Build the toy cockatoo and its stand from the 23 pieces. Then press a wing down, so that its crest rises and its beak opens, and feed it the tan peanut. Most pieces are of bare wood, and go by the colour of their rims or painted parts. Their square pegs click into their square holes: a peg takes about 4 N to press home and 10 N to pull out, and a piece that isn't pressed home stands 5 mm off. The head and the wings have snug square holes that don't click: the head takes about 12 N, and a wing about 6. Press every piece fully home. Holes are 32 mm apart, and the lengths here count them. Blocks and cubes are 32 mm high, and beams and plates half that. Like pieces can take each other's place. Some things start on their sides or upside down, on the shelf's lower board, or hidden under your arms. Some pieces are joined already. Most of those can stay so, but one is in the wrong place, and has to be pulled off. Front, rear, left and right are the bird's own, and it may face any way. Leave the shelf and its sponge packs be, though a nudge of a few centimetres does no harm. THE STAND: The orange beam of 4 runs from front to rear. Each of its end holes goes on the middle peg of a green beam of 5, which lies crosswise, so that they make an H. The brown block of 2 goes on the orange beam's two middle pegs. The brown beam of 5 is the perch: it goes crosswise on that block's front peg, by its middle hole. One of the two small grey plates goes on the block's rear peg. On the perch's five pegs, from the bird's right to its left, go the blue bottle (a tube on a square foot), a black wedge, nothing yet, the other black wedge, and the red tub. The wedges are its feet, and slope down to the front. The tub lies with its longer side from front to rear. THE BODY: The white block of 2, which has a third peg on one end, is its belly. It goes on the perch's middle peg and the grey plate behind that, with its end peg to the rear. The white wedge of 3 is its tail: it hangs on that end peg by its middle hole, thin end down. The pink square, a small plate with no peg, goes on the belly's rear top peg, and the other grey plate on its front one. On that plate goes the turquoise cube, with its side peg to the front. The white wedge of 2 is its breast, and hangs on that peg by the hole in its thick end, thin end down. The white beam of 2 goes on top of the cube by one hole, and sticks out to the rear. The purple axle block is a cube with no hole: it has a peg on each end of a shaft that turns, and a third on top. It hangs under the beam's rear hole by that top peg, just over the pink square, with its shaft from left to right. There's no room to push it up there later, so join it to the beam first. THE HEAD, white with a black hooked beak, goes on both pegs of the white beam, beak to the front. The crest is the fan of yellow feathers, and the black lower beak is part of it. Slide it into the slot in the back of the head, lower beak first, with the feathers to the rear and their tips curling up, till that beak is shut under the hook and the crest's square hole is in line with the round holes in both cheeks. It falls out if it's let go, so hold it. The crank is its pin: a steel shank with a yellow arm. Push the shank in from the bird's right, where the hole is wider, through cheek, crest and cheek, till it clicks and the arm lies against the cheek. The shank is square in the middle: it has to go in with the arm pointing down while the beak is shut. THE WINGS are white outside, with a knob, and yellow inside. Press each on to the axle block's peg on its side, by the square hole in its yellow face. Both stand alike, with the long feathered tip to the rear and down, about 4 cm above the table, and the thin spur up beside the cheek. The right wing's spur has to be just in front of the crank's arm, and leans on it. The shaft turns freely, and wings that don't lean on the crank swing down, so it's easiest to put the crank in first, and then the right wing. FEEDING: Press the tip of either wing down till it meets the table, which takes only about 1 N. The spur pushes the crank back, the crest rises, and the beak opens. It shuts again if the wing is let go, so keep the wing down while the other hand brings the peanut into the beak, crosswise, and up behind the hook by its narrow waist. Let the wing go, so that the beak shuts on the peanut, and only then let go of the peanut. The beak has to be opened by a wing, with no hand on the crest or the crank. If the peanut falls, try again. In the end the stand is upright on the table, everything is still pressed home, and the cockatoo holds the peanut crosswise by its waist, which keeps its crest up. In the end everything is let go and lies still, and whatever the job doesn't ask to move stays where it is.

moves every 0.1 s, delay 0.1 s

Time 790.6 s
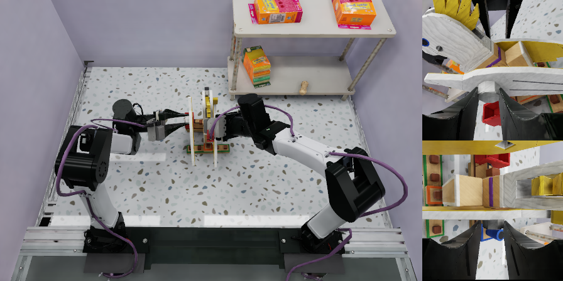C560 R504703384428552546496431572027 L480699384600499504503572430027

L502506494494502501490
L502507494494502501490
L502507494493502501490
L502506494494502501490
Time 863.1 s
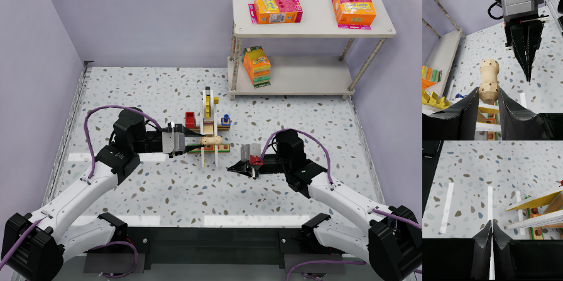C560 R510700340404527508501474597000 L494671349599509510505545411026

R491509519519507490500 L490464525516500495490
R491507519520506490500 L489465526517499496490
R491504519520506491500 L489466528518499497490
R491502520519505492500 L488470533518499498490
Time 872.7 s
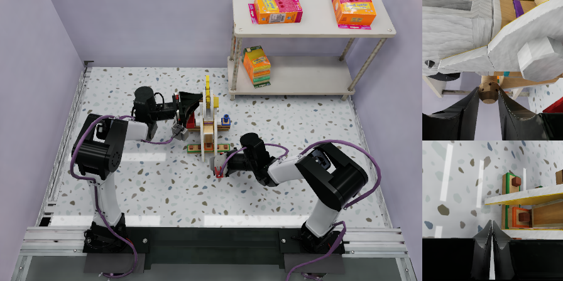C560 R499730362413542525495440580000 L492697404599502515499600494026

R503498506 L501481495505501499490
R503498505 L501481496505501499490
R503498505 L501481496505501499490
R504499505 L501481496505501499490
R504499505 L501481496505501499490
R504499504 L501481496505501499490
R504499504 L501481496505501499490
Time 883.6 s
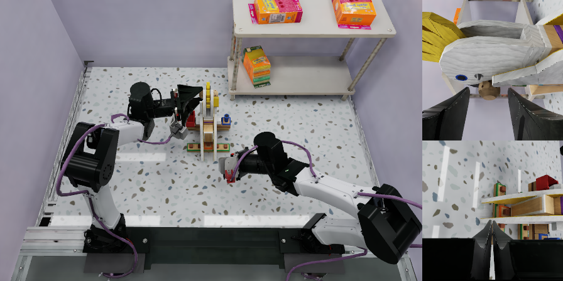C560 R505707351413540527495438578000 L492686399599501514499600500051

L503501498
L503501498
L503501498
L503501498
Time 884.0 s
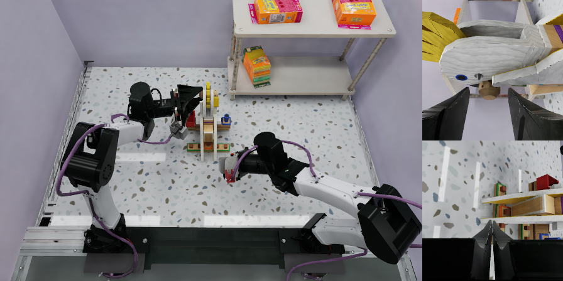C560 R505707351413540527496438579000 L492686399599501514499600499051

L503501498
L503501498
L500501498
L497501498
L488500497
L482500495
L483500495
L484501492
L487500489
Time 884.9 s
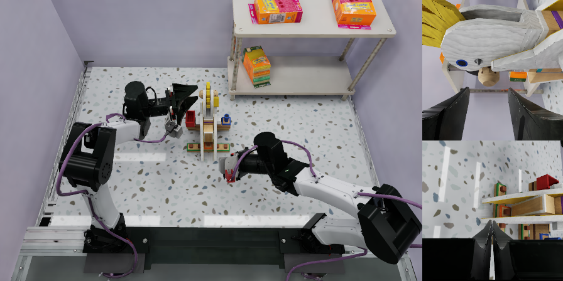C560 R505707351413540527496438579000 L487686401599501515499600499051

L487500488
L486499489
L488497488
L489496487
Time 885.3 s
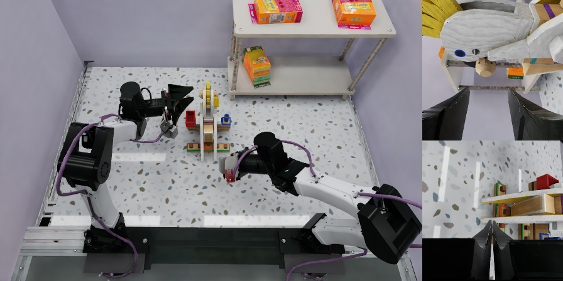C560 R505707351413540527496438579000 L484687401599501514499600498051

L490495487
L490494487
L493493488
L496492488
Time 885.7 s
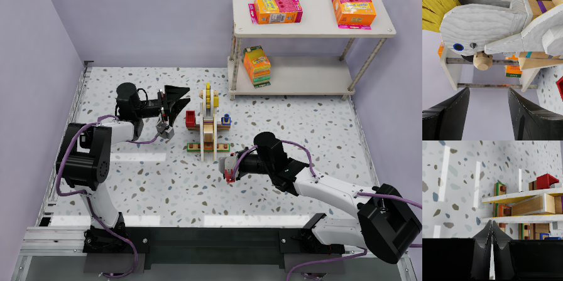C560 R505707351413541527496438579000 L481688400599501514499600497051

L498492488
L498492489
L498492489
L498493489
L498493489
L498493489
L498493489
L498493489
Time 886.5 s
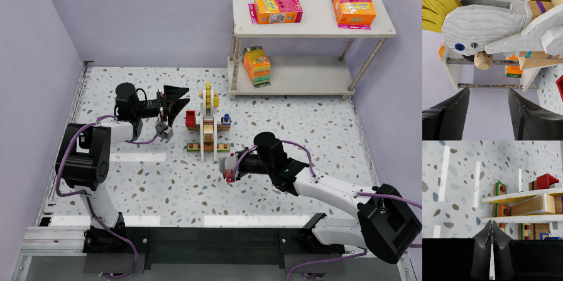C560 R505707351413541527496438579000 L481688400599501513499600497051

L498493491
L499495495
hold
L500503500
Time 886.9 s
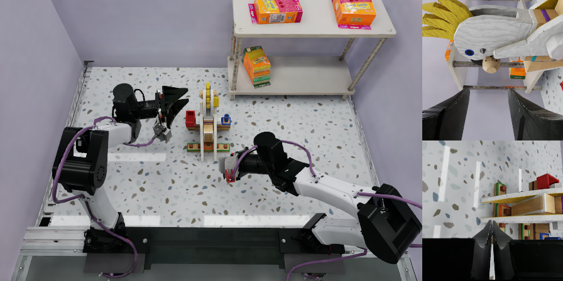C560 R505707351413541527496438579000 L480685397599500512500600500051

L500504501
L500504501
L500504501
L500504501
L500504501
L500503501
L500503501
L500503501
L500503501
L500503501
L500502501
R506496500500499500540 L495502498499499501535
R512492500500499499540 L490500496500499501535
R523484499500499499540 L481498491500500501526
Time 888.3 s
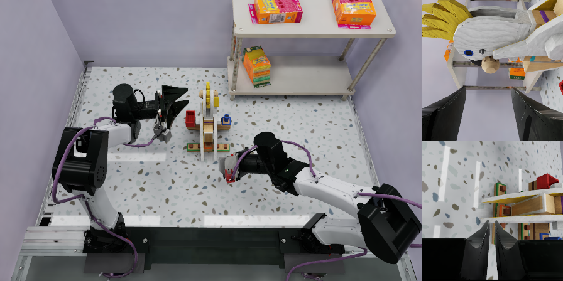C560 R505707352413541528496438579021 L480686397599501513500600499072

R532478495500498499540 L476493486
R525483491499497500540 L481492487
R523488487497495499533 L484493486
R520497485495494497511 L487495486
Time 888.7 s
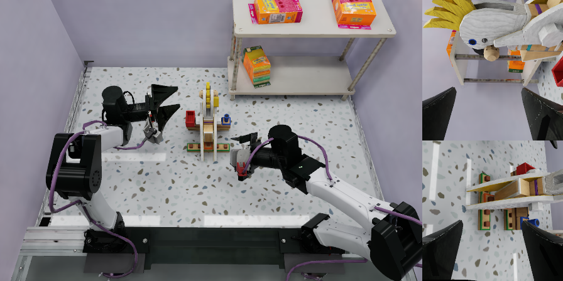C560 R514699355414538533501435576078 L473685395599501515499600499086

R521498486494494497505 L486498486
R520495487496495498500 L486497488
R512498486496494499500 L492497491
R508501485496494499500 L495498492
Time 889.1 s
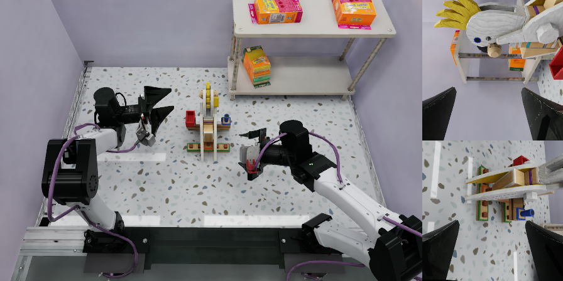C560 R520696355414539533499435576085 L468683392599501514499600499086

R507502486495494499500 L496499492
R508500487496495499500 L495499493
R508497488497496500500 L494498493
R507496488497496500500 L494498493
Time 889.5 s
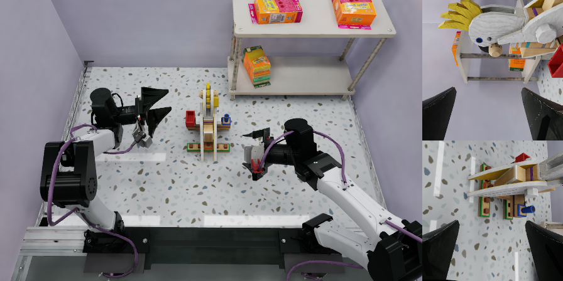C560 R522695354414540531498436577085 L466683391599501513499600499086

R507497488497496500500 L494499493
R506498489497496500500 L495500494
R504501488496496500500 L498500495
R502502488496496500500 L500501496
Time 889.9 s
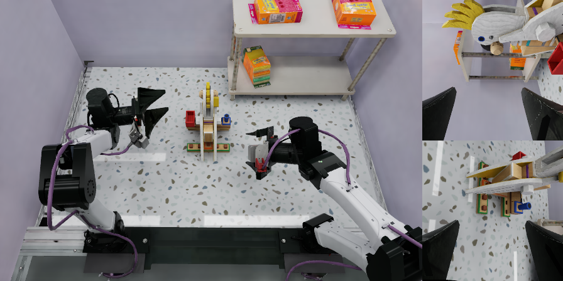C560 R525693354414540531498436577085 L464682390599501514499600500086

R500503488496496500500 L501501497
R499502489497496501500 L501500497
R499502490497496501500 L501500497
R499502490497496501500 L501500497
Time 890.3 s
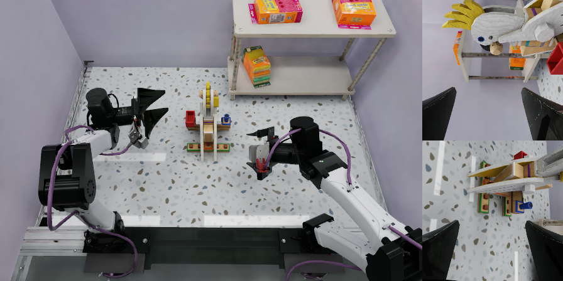C560 R525693354414541530497437577085 L464682389599501513499600500086

R500502490497496501500 L501500497
R500502490497497501500 L501500497
R500503490497497501500 L501500497
R499503490497497500500 L501500498
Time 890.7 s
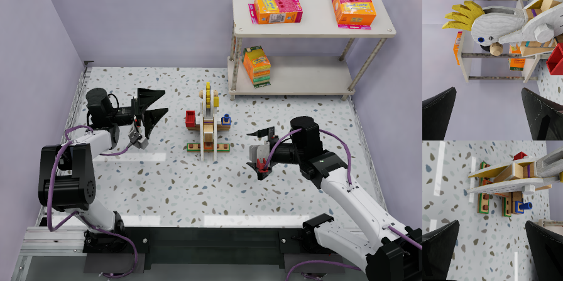C560 R525693354414541530497436577085 L464682389599501513499600500086

R499503490497497500500
R499503490497497500500
R500503491497497500500
R500503491497497500500
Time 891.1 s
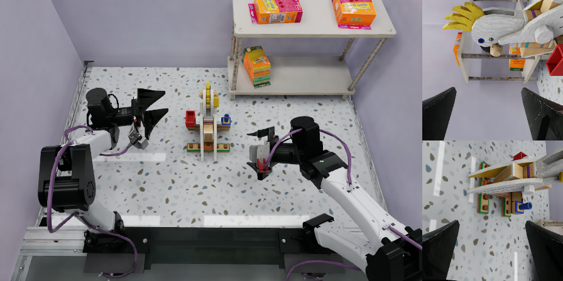C560 R525693354414541530497436577085 L464682389599501513499600499086

R500502492497497501500
R499502492498497501500
R499501493498497501500
R499501493498498501500
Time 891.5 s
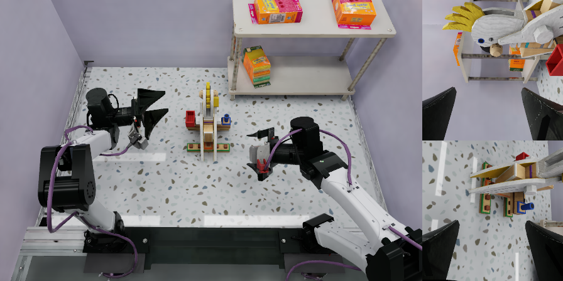C560 R525693353414541529496437578085 L464682389599501513499600499086

R499502493498498501500
R499502493498498501500
R499502493498498501500
R499502493498498500500
R499503493497498500500
R499503494497498500500
R500503494497498501500
R500502494498498501500 L501498502492498501460
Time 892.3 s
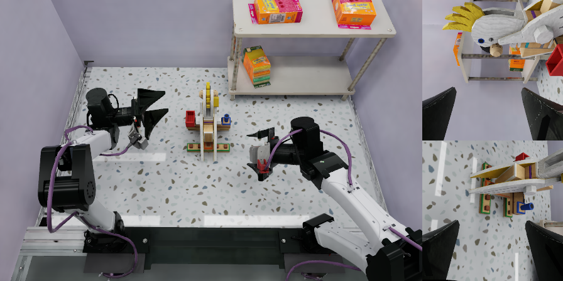C560 R525693353414541529496437577085 L464682389599501513499600499086

R499502494498498501500 L502495503484496502460
R499502494498498500500 L504491506477494504460
R499502494498498500500 L504487511475493505460
R499502494498498500500 L507492511472492506460
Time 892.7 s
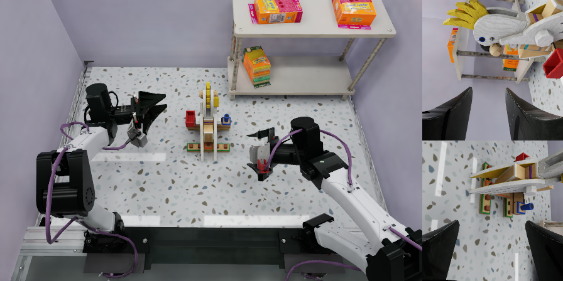C560 R525693353413541529496437577085 L464680389599504514498599487036

R500502494 L509500510468492506471
R500502495 L511501509467491506494
R500502495 L512497510467491506500
R499501495 L514495511467491506500
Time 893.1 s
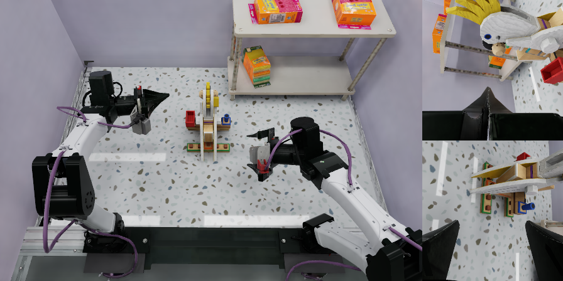C560 R525693352414541529496437578085 L467676391598512518495593464000

R499501495 L515495512467491506500
R499501495 L516499513466491505500
R499501496 L517504514464490505500
R499501496 L518506514463490506500
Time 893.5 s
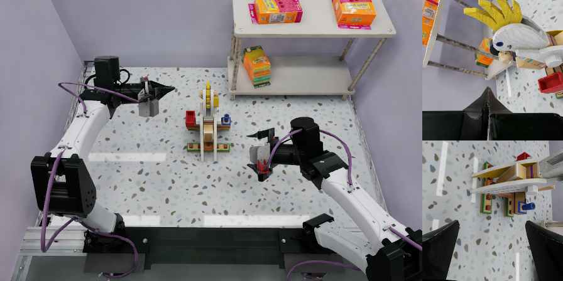C560 R525693352414541529496437578085 L472670393596521519494581442000

R499501495 L520504513464490506500
R499501496 L521503512465490506500
R499501495 L521505509465490506500
R499501496 L522506509465490506500
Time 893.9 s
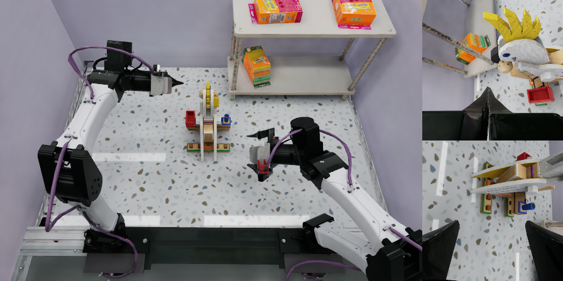C560 R525693352414541529496437578085 L479668396594530517495561421000

R499501496 L522506508465490507500
R500501496 L521508507466490507500
R499501496 L521509505466490507500
R499501496 L519512502466490507500
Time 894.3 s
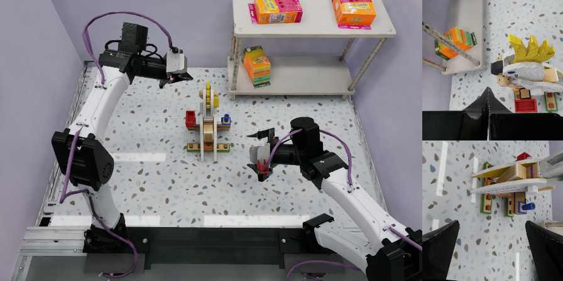C560 R525693352414541529496437578085 L486665398591539514498537407000

R499501495 L519512501466490507500
R500501496 L518513500471492506500
R500501496 L516514498477493505500
R499501496 L511515496483495504500
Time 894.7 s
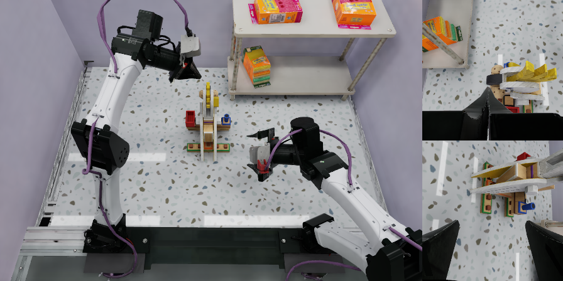C560 R525693352414541529496437578085 L492665400589546509503513401000

R499501495 L510512497489496503500
R499501495 L510507502495497502500
R499501495 L512507505498498501500
R499501495 L513507506
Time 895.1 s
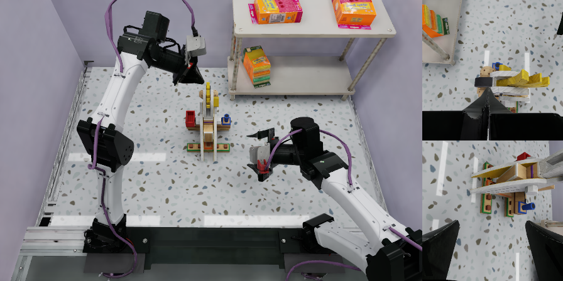C560 R525694352414541529496437578085 L494667397587549506506501400000

R499501495 L514508507
R499501496 L512508509
R499501496 L510508509
R499501496 L507506509
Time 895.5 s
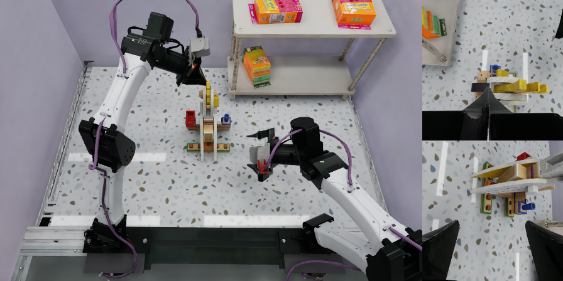C560 R525694352414541529496437578085 L496668396587549505506500400000

R499501496 L506506509
R499501496 L506507509
R500501497 L506507509
R500501498 L506507509
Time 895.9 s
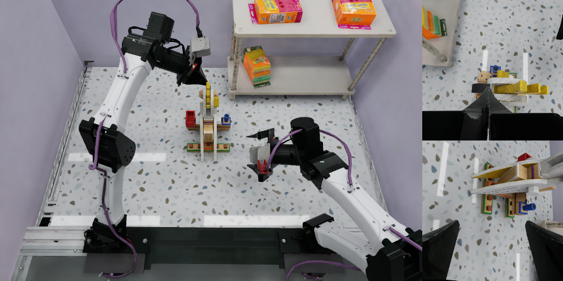C560 R525693352413541528496438578085 L496668397587549505506500400000

R500501498 L506507508
L506507508
L505507508
L504507507
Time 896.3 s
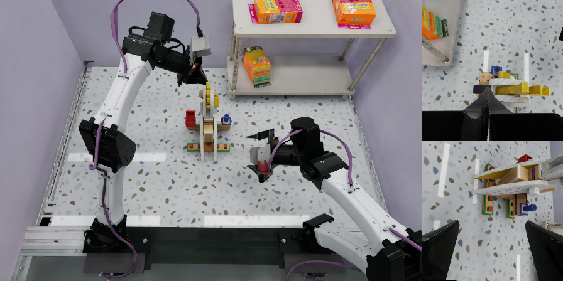C560 R525693351413541527495438578085 L497668397587549506506501400000

L504507506
L504507506
L504507506
L504507506
L504506506
L504506506
L504506506
L504506506
L504506506
L504506506
L504506506
L504504505
L503503505
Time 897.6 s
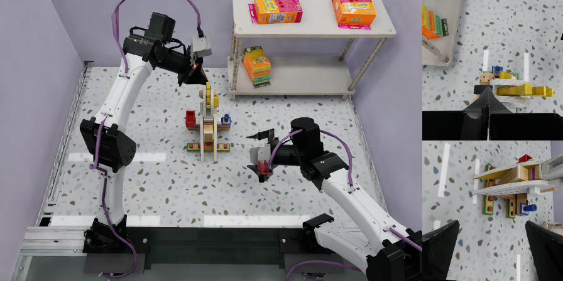C560 R525693351413541527495438578085 L497669398587549506507501400000

L503503504
L503503504
L503504505
L504505505
L504507505
L504509505
L503511505
L503508504
L502505503
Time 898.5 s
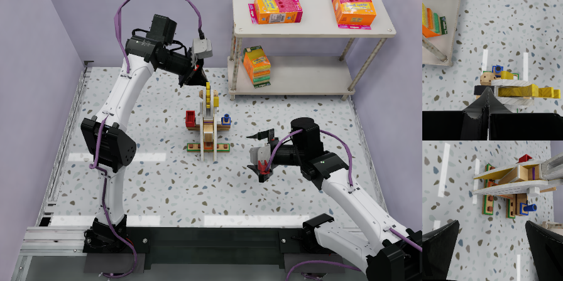C560 R525693351413541527495438578085 L497671398587550505507499400000

L502503503
L501505502500500501500
L499507499498500502500
L498510498497500503500
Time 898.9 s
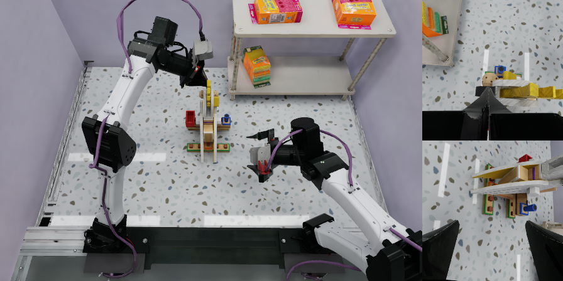C560 R525693351413541527495438578085 L498673400587549506507500400000

L498514498496499504500
L497519499495499505500
L496523500494499506500
L495528500493499506500
L495531500492498507500
L495532500492498507500
L494534500491498508500
L494537500490498508500
L493539500489498509500
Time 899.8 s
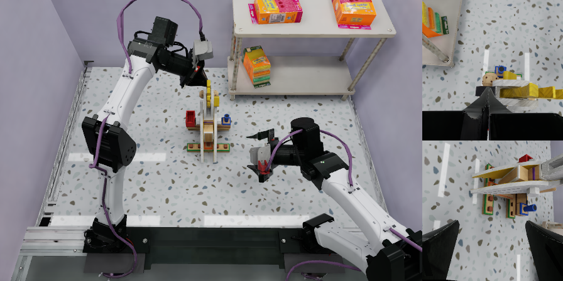C560 R525693351413541527495438578085 L498673400587549506507500400000

L492542500489498510500
L492544500488497510500
L492544500488497510500
L492543501489497510500
L492543500488498510500
L492543500488498510500
L493543500488498510500
L493543500489497510500
L492543500489497510500
L492543500489498510500
L492543499488498510500
L492543499488497510500
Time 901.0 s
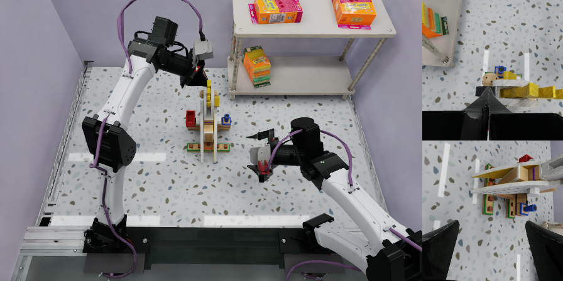C560 R525693351413541527495438578085 L498673400587549506506500400000

L492543500489497510500
L492543498488498510500
L492544496486498510500
L492542494486498510500
L493540493486498509500
L493539492486498509500
L494538491486498509500
L494538491486498509500
L493538491486498509500
L493538491486498509500
L493538491486498510500
L493538491486498510500
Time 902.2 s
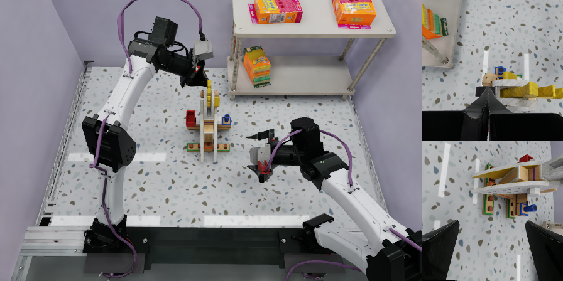C560 R525694351413541527495438578085 L498673400587548505506500400000

L493538491486498510500
L492538491486498510500
L492538491486498510500
L493538491486498510500
L493538491486498510500
L492537491486498510500
L492536491486498510500
L491536491486498510500
L491535491486498510500
L491535490486498509500
L491534490486498509500
L491534490486498509500
L491534490486498509500
L491534490486498509500
L491534490486498509500
L491534490486498509500
L491534490486498509500
L491534490486498509500
L491534490486498509500
L491534490486498509500
L491534490486498509500
L492532493488498509500
L493530496490498508500
L494525499493498507500
L495520501496498505500
L497514501498499504500
L498509501499499503500
L498504501500500502500
L499499501501500501500
L498494502
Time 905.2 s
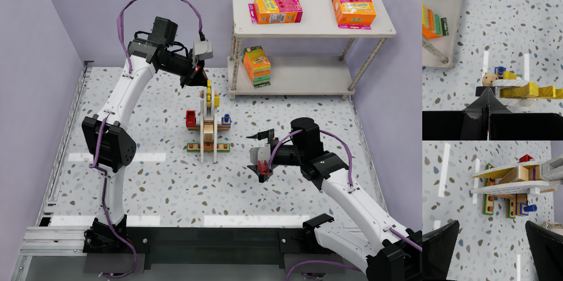C560 R525694351413541527495438578085 L498673400587548505506500400000

L497489502
L494487503
L491489503
L486495502501501501500
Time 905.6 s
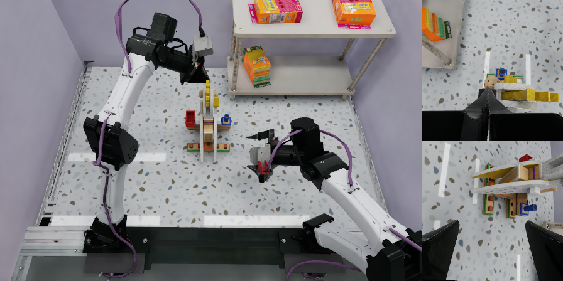C560 R525694351413541527495438578085 L498670400587548506506502400000

L485497501503501501500
L480499501511503499500
L479497501518505497500
L478490499526506495500
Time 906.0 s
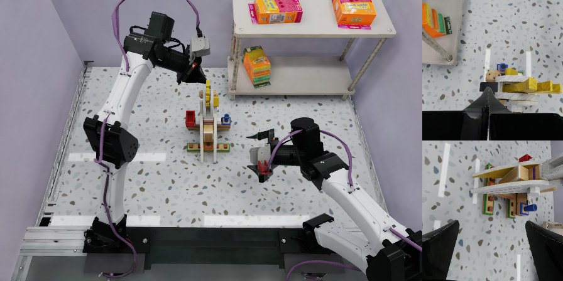C560 R525694351413541527495438578085 L495673400586551505505501400000

L480472501536508492500
L481466502541509490500
L482468503542510489500
L481476503540510490500
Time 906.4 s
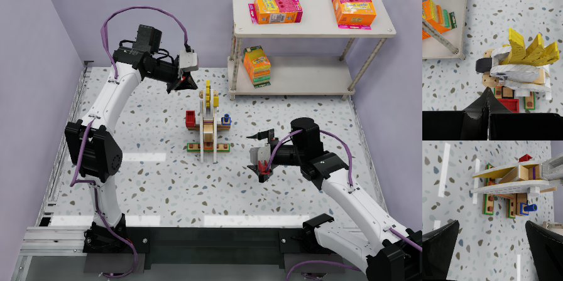C560 R525694351413541527495438578085 L487675398587548511501521402000

L481482504539511491500
L480484502539511491500
L480484500539511491500
L481485497539511491500
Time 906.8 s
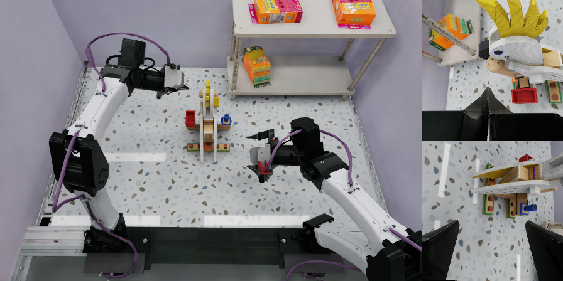C560 R525694351413541527495438578085 L480678398591539517497547412000

L482484496539511492500
L483485495539511492500
L483487494539511492500
L483489493539511493500
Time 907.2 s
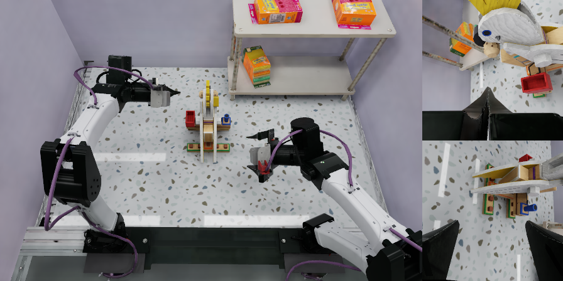C560 R525694351413541527495438578085 L473681397594529521494569428000

L484489492539511493500
L486488492539511493500
L488488491537511493500
L492485492531509495500
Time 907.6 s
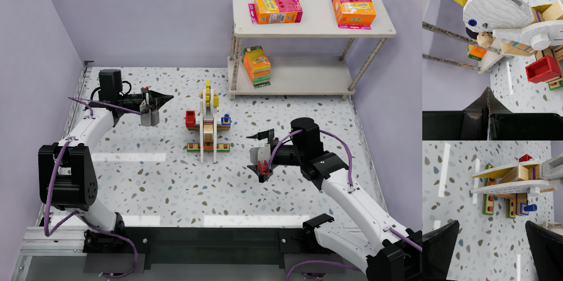C560 R525694351413541527495438578085 L468685395596518521494586450000

L494484492529509495500
L495486492526508496500
L494491491524507496500
L495492493519506497500
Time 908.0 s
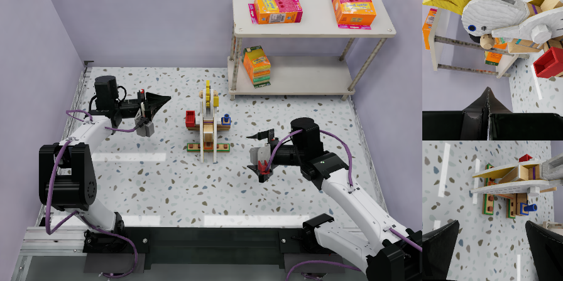C560 R525694351413541527495438578085 L466685394598510518495596471000

L495494494519506497500
L495496495520506497500
L494502494520506496500
L494504495515504497500
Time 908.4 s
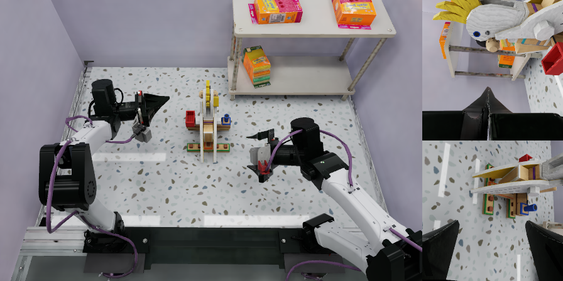C560 R525694351413541527495438578085 L465684393599505515497599488000

L496501497510503498500
L497495498507502499500
L497494500504502499500
L497499500
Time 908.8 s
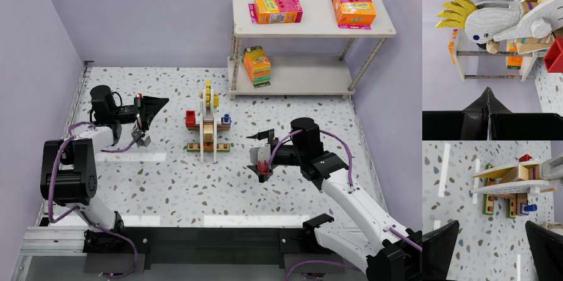C560 R525694351413541527495438578085 L465685392599502513498600499000

L497501500
L496503501
L496505501
L496506501
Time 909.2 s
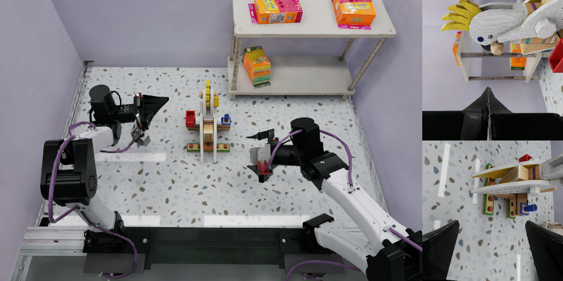C560 R525694351413541527495438578085 L465683392599501512499600502000

L496506501
L496506501497500500500
L496506501497499500500
L496506501497499500500
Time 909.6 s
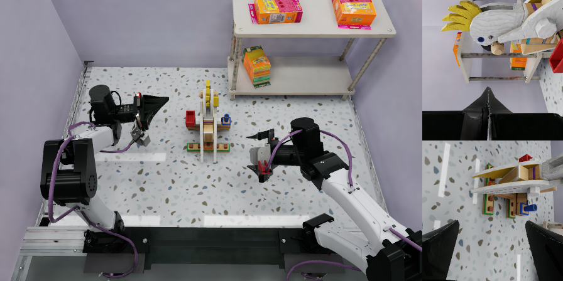C560 R525694351413541527495438578085 L465683392599501512499600502000

L496506501
L496505501
L496505501
L496505501
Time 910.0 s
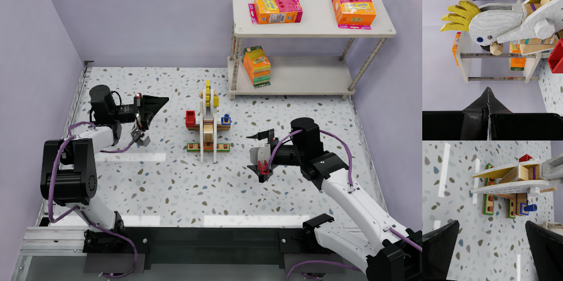C560 R525694351413541527495438578085 L465683392599501512499600501000

L496505501
L497504501
L498504501
L499503501
